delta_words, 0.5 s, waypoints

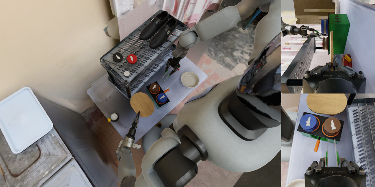R 200 921 491, -23 95 -23, -69 0 72, 37. L -10 1019 219, 34 0 94, 0 100 0, 6. Camera 1091, 0 94 34, 100 0 0

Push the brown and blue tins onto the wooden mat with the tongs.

R right 0 tipaway 0 close 3 L right 4 up 5 away 9 tipaway 0 close 6
